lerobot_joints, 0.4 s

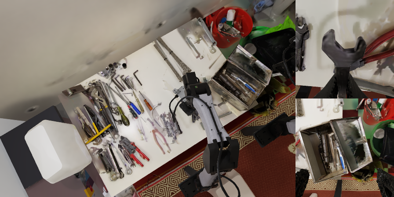R joints -13 78 98 -85 -6 -12, 274 -272 306, 44 1 -90, 0 -100 -1, 94. L joints -22 116 91 -73 6 -30, 318 86 77, -17 -3 -99, 13 -99 1, 13. Camera 316 335 1032, 16 -10 -98, -53 -85 0
{"right_j1.pos": -13.1, "right_j2.pos": 77.5, "right_j3.pos": 97.9, "right_j4.pos": -84.8, "right_j5.pos": -6.1, "right_j6.pos": -11.8, "right_grip.pos": 100, "left_j1.pos": -22.0, "left_j2.pos": 115.8, "left_j3.pos": 91.3, "left_j4.pos": -73.4, "left_j5.pos": 5.5, "left_j6.pos": -29.7, "left_grip.pos": 13}

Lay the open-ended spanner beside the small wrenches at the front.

{"right_j1.pos": -13.1, "right_j2.pos": 77.5, "right_j3.pos": 97.9, "right_j4.pos": -84.8, "right_j5.pos": -6.1, "right_j6.pos": -11.8, "right_grip.pos": 100, "left_j1.pos": -19.3, "left_j2.pos": 116.3, "left_j3.pos": 83.0, "left_j4.pos": -68.2, "left_j5.pos": 2.7, "left_j6.pos": -13.8, "left_grip.pos": 0}
